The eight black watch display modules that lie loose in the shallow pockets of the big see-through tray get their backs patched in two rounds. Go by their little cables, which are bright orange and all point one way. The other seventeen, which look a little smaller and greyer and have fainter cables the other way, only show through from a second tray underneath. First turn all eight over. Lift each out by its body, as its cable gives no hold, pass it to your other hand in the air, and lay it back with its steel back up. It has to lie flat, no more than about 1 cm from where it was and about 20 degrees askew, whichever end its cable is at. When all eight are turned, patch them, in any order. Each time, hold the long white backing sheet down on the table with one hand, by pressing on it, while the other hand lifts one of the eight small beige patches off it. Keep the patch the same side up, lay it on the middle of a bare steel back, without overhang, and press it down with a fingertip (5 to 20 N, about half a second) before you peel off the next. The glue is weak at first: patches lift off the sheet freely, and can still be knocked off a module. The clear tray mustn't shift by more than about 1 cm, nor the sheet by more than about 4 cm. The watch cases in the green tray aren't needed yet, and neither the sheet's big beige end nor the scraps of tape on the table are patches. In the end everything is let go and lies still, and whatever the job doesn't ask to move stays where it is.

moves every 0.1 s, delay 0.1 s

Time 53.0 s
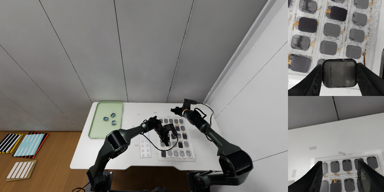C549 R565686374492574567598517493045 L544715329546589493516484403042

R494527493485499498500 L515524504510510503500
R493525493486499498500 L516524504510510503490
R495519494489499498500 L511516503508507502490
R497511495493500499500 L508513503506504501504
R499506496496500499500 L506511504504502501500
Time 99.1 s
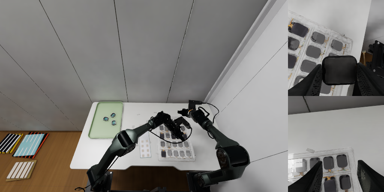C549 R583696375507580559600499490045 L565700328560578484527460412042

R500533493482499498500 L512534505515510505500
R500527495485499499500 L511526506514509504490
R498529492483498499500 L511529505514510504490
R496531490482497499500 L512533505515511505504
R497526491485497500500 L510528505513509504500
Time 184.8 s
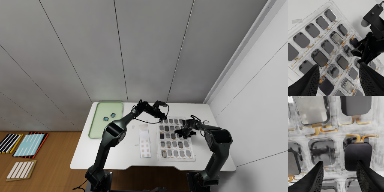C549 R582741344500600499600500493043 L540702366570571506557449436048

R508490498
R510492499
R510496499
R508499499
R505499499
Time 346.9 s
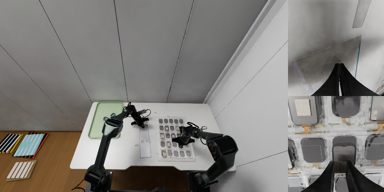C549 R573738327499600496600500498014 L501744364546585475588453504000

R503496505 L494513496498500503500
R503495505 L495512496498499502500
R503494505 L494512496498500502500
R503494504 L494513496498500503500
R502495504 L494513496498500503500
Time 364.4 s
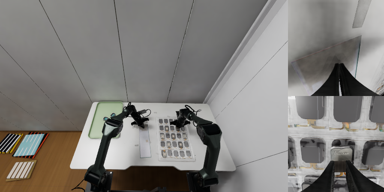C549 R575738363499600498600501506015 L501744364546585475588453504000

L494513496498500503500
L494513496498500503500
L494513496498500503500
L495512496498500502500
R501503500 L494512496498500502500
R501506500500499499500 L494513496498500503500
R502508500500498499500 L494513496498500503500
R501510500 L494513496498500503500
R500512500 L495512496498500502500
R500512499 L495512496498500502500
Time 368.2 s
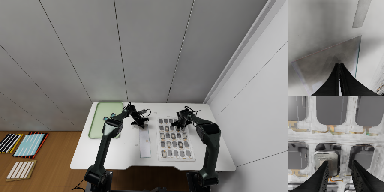C549 R580741363507600499599493510030 L501744364546585475588453504000

R501519490495501499500 L494512496498500502500
R501518490495501500500 L495512496498500502500
R501517491496501500500 L494513496498500503500
R501517491496501499500 L494513496498500503500
R501517490496501499500 L494513496498500503500
R501517490496501500500 L494512496498500502500
R501517491496501500500 L495512496498500502500
R501507495498501500500 L494513496498500503500
R500498498500501500500 L494513496498500503500
R500490498 L494513496498500503500
R500482497 L494513496498500502500
R485474498 L494512496498500502500
R471469500 L494512496498500503500
R459474499500501502500 L494513496498500503500
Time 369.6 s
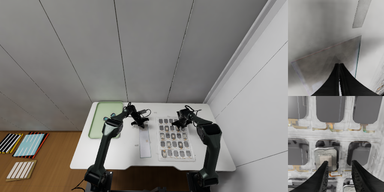C549 R579738363508600499599492510030 L501744364546585475588453504000

R452481496 L494513496498500503500
R452486494500501503500 L495512496498500502500
R465490495 L494512496498500502500
R466492493 L494513496498500503500
R462494491500502502500 L494513496498500503500
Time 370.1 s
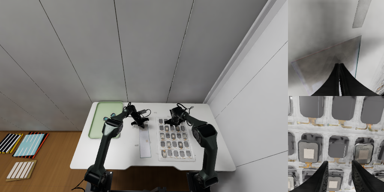C549 R564732363506600500599494512030 L501744364546585475588453504000

R456495489499502502500 L494513496498500503500
R465497490 L494512496498500502500
R466498488498502502500 L494512496498500502500
R463499485498502502500 L494513496498500503500
R459500484 L494513496498500503500
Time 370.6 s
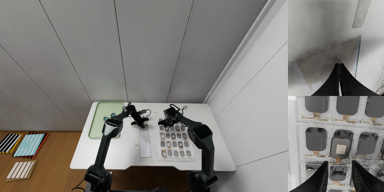C549 R549731361505600501599495512030 L501744364546585475588453504000

R466500486 L494513496498500503500
R467500484498501502500 L495513496498500502500
R465501481 L494513496498500502500
R461502479 L494512496498500503500
R468501482 L494513496498500503500
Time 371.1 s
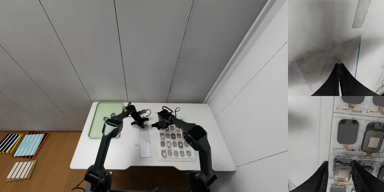C549 R535732356503600501599496512030 L501744364546585475588453504000

R469502481498501502500 L494513496498500503500
R467504478 L495512496498500502500
R463505475 L494512496498500502500
R469503480 L494513496498500503500
R470504479499501502500 L494513496498500503500
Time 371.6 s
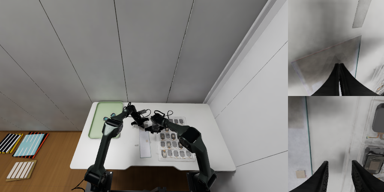C549 R522734349503600500599497514030 L501744364546585475588453504000

R469506477 L494513496498500503500
R467508475 L494513496498500502500
R473506480499501502500 L494512496498500502500
R477508484499501502500 L494512496498500503500
R481509486499502502500 L494513496498500503500
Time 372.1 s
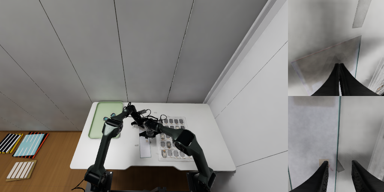C549 R513737341503600499599497515030 L501744364546585475588453504000

R483510487499502502500 L494513496498500503500
R485509488 L495512496498500502500
R487507489 L495512496498500502500
R491507492 L494513496498500503500
R494507495 L494513496498500503500
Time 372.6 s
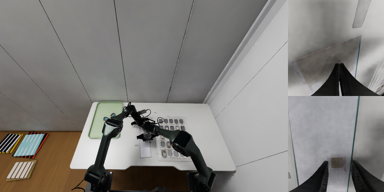C549 R508742337502600499599498514030 L501744364546585475588453504000

R496508496 L494513496498500503500
R497509496 L494512496498500502500
R497509495 L494513496498500502500
R498507495 L495513496498500503500
R498504495 L494513496498500503500
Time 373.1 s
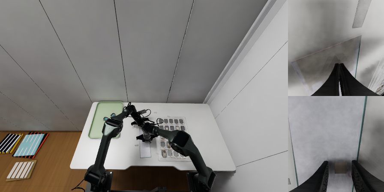C549 R507744337501600499599499514030 L501744364546585475588453504000

R498504495 L494513496498500503500
R498504495 L494512496498500502500
R498504495 L494513496498500502500
R498504495 L494513496498500503500
R498503496 L494513496498500503500
R499503496 L494513496498500503500
R499503496 L495512496498500502500
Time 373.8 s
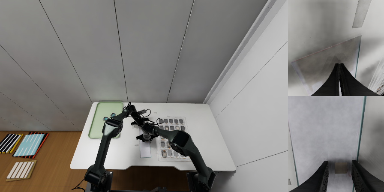C549 R507745337501600499599499513030 L501744364546585475588453504000

R499502497 L494512496498500502500
R499503497 L494513496498500503500
R499503497 L494513496498500503500
R499502497 L494513496498500503500
R499503497 L494512496498500502500
R499503497 L494512496498500502500
R499503497 L494513496498500503500
R499503497 L494513496498500503500
R499503497499500500481 L494513496498500503500
R499503497499500500481 L494512496498500502500
R502503497499500499490 L494512496498500502500
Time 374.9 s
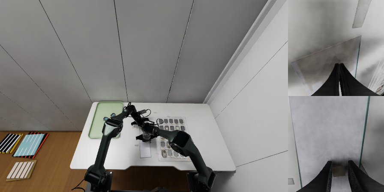C549 R506745337499600500599501513018 L501744364546585475588453504000

R504503497 L494513496498500503500
R504502498 L494513496498500503500
R504502498 L494513496498500503500
R503495498499500499506 L495512496498500502500
R503489498 L494512496498500502500
R510480504 L494513496498500503500
R517472509 L494513496498500503500
R526468516500501500500 L494513496498500503500
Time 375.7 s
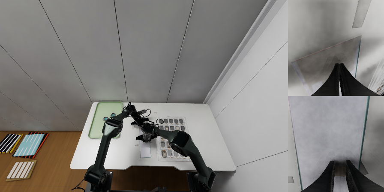C549 R506744336500600499599500512015 L501744364546585475588453504000

R530466525 L494512496498500502500
R530468527503501502500 L494512496498500502500
R533472526503501502500 L494513496498500503500
R535474525503501502500 L494513496498500503500
R538475525503500502500 L494513496498500503500
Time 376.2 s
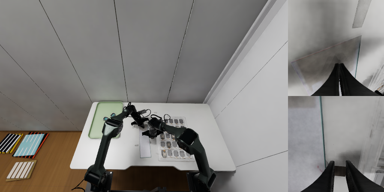C549 R520737342501600496600499509015 L501744364546585475588453504000

R526478520503500502500 L495512496498500502500
R527479518504500501500 L494513496498499502500
R533480518504500501500 L494513496498500503500
R539479519504500501500 L494513496498500503500
R529481518504500502500 L494513496498500503500
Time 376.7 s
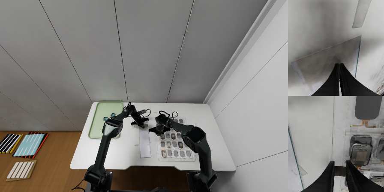C549 R533734346501600495600499506014 L501744364546585475588453504000

R529482517505500502500 L494512496498500502500
R534482517505499502500 L494513496498500502500
R539482516505499501500 L494513496498500503500
R529483517506500501500 L494513496498500503500
R530484515506500501500 L494513496498500503500
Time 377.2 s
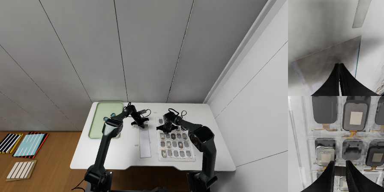C549 R547733349501600493600499504014 L501744364546585475588453504000

R535485513506500501500 L495512496498500502500
R540485512506500502500 L495512496498500502500
R531486513506500501500 L494513496498500503500
R531487511506499501500 L494513496498500503500
R535488508506499501500 L494513496498500503500
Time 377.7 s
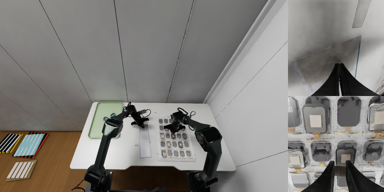C549 R561732349501600493600499501014 L501744364546585475588453504000

R541489506506499501500 L494512496498500502500
R531488509506500500500 L494513496498500502500
R531490507506500500500 L494513496498500503500
R532492504506500500500 L494513496498500503500
R533493503506499500500 L494513496498500503500
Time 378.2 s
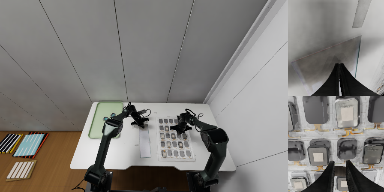C549 R573733348500600493600500499014 L501744364546585475588453504000

R531493504506500500500 L494512496498500503500
R524496506506499500500 L494512496498500502500
R518498507506499500500 L495513496498499502500
R513499508506498499500 L494513496498500503500
R511498509506498499500 L494513496498500503500
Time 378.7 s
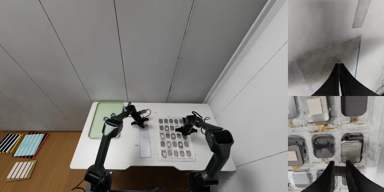C549 R583736345499600494600501498014 L501744364546585475588453504000

R510498509505499499500 L494513496498500503500
R509499508505499500500 L494512496498500502500
R509499507504499500500 L494513496498500502500
R509499507504498499500 L494513496498500503500
R508498508504499499500 L494513496498500503500
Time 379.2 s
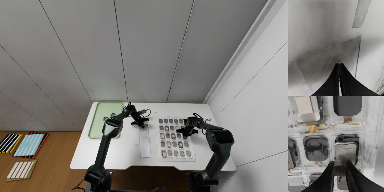C549 R585738344499600494600501497014 L501744364546585475588453504000

R506495509505499499500 L494512496498500503500
R505493510505499499500 L494513496498500503500
R505493510504499500500 L494513496498499502500
R505492510504499500500 L495512496498500502500
R505492510504499499500 L494513496498500503500
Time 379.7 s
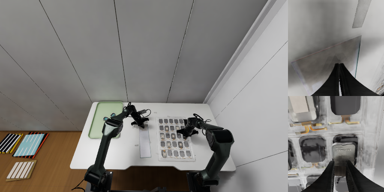C549 R586739344499600494600500498014 L501744364546585475588453504000

R503492510504499500500 L494513496498500503500
R502493509504499500500 L494513496498500503500
R501494507503499500500 L494512496498500502500
R500496504 L495513496498500502500
R500498502 L494513496498500503500
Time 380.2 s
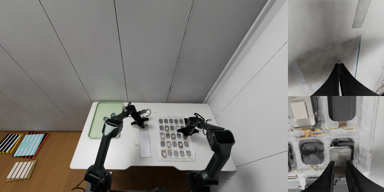C549 R587738346500600497600500498014 L501744364546585475588453504000

L494513496498500503500
L494513496498500503500
L494512496498500503500
R501503501 L494512496498500502500
R501505503 L495512496498499502500
R502507504 L494513496498500503500
R502508503 L494513496498500503500
R501510501 L494513496498500503500
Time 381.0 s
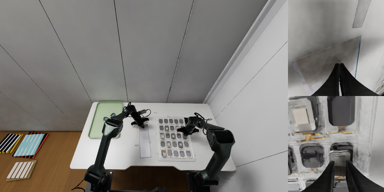C549 R587738347500600499600500499014 L501744364546585475588453504000

R500511499 L494513496498500503500
R500510499 L494512496498500503500
R500508498 L494512496498500502500
R500507497 L494513496498499502500
R500506497 L495512496498500503500
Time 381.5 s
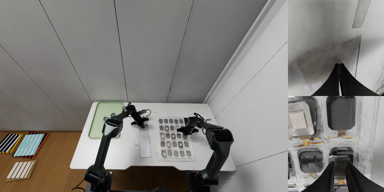C549 R587740348500600500600500499014 L501744364546585475588453504000

R500505496 L494513496498500503500
R500505496 L494513496498500503500
R500504497 L494513496498500503500
R500503497 L494512496498500502500
R500502498 L494512496498499502500
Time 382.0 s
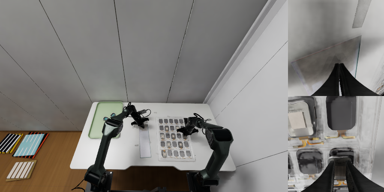C549 R587741348500600499600500499014 L501744364546585475588453504000

L494513496498500503500
L494513496498500503500
L494513496498500503500
L494513496498500503500
L494513496498500502500
R500500499500499500516 L495512496498500502500
R500500500500499500516 L494512496498500503500
R500500500500500500509 L494513496498500503500
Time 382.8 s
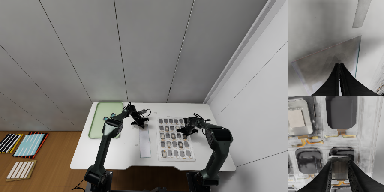C549 R587741347500600498600500499025 L501744364546585475588453504000

L494513496498500503500
L494513496498500503500
L494513496498500502500
R500497501 L494504496498499502500
R500496500 L494497496498500503500
R500495500 L494496495498500503500
R500494500 L494492495498500502500
R500494500 L494489497
R499494501 L495487497
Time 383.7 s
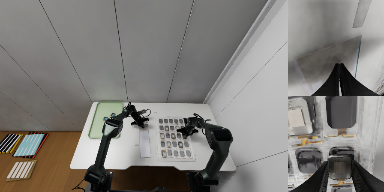C549 R587741347500600498600500499030 L501744364546585475589454505000

R499494500 L495485497
R499494500 L496482497
R499494500 L497480497
R499494500 L498477498
R499494500 L499479499
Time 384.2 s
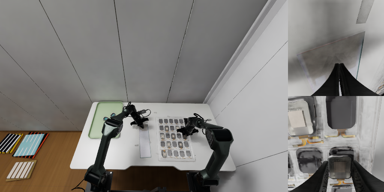C549 R587741348500600499600500499030 L500742364544586474590456505000

R499494499 L499482499
R499495500 L499485499
R499497501 L499485500
L499485500
L499488500
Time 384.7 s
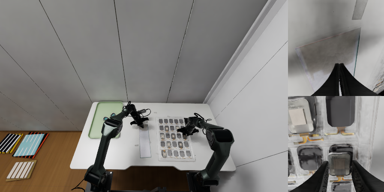C549 R587739347500600498600500499030 L500740363544586473590456505000

L500492501
L500496501
hold
hold
hold
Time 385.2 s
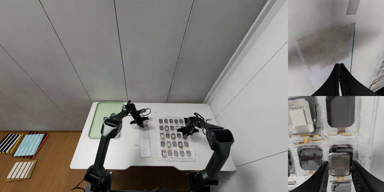C549 R587739348500600498600500499030 L500738363544586473589456505000

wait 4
R494500498500500503500 L500494500500500500540
R489501496500500505500 L500488500500500500540
R485501495500500506500 L498482507502499500528
R484502493500500506500 L496479514505497500509
R489506494500500504500 L494478521507496500500
R494509496 L492478526508495500500
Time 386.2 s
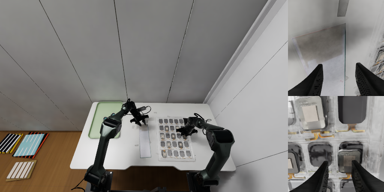C549 R583739346494600498600506498030 L500732366544586476589455504039

R498512497500499501500 L494486519506496500500
R499515495498499500500 L496494509503498500500
R499517494 L498500502
R499517493 L499502501
R499513494 L500502500
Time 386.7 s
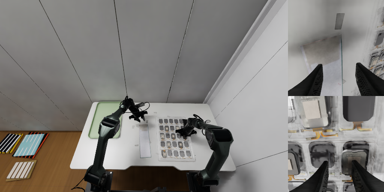C549 R582741345493600497600507498030 L498727372545588483589455505040

R499511495
R499511495
R499511495
R500511495
R499511495
R499505498
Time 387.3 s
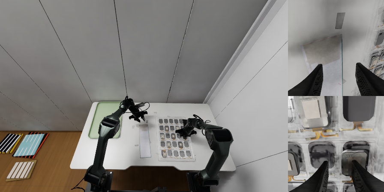C549 R582742345493600498600507498030 L498727371545588483589455505040

R499498500501500500500
R499492500
R499485499
R505476497
R510470495
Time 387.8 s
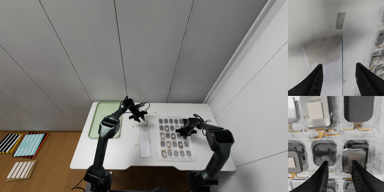C549 R582738346493600499600507499030 L498727371545588483589455505040

R517467491
R523467488
R522474488
R522476486
R521478485
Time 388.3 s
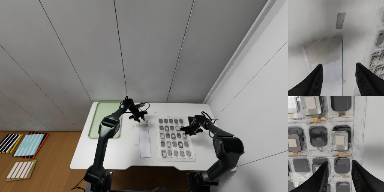C549 R588725343492600499600508498030 L498727371545588483589455505040

R520480484
R517485486
R514489486
R512492487
R510494488
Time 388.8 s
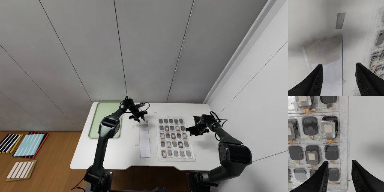C549 R594717339492600500600508498030 L498727371545588483589455505040

R509496489
R508498490
R507498490
R507498490
R507498490
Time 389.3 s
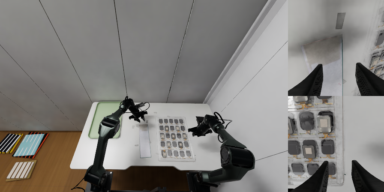C549 R597714336492600501600508498030 L498727371545588483589455505040

R506499492
R504501494
R503502495
R503503496
R503503496
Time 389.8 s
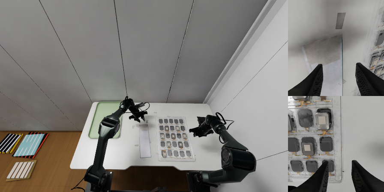C549 R598713335492600500600508498030 L498727371545588483589455505040

R503503496
R502502497
R501502498
hold
hold
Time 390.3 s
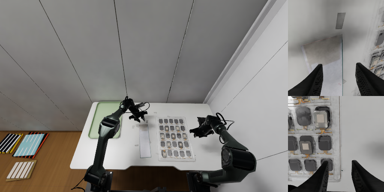C549 R598713334492600499600508499030 L498727371545588483589455505040

hold
hold
hold
hold
hold
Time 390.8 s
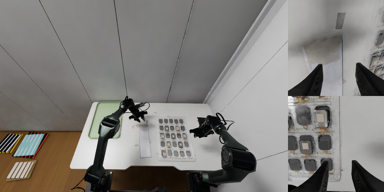C549 R598713334492600499600508499030 L498727371545588483589455505040

hold
hold
hold
hold
hold
